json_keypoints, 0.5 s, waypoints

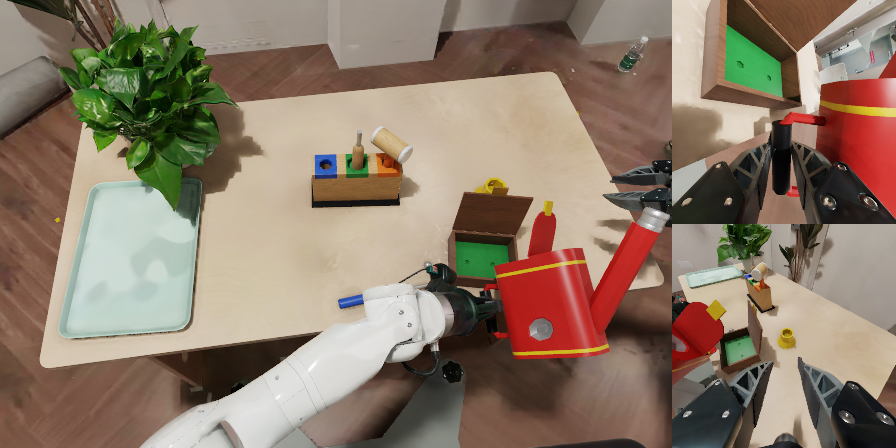R 461 -447 191, 46 62 -64, 80 -60 -1, 30. L 318 -233 47, 19 -80 -56, -17 -59 79, 19. Camera 93 63 817, 48 -4 -88, -8 -100 0
{"right": {"points": [406.7, -521.5, 267.3, 441.4, -432.3, 190.7, 481.3, -462.0, 190.5]}, "left": {"points": [295.2, -136.9, 114.3, 314.6, -244.9, 61.9, 321.4, -221.7, 31.3]}}

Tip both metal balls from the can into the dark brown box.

{"right": {"points": [406.4, -521.3, 267.4, 440.8, -431.9, 190.7, 481.4, -462.1, 190.4]}, "left": {"points": [302.2, -133.5, 116.5, 312.6, -236.1, 54.4, 313.4, -224.3, 38.2]}}
